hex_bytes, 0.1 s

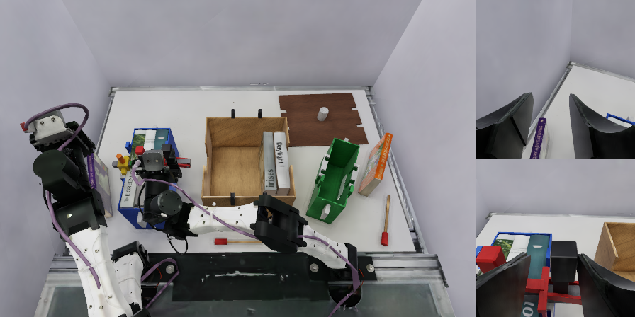R -205 671 420, -5 -15 99, 100 1 5, 47. L -412 565 419, -42 -7 90, 91 0 42, 41. Camera 944, 0 86 51, 100 0 0

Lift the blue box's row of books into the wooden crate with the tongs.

8567AF7D085580189760E800800800800800800861
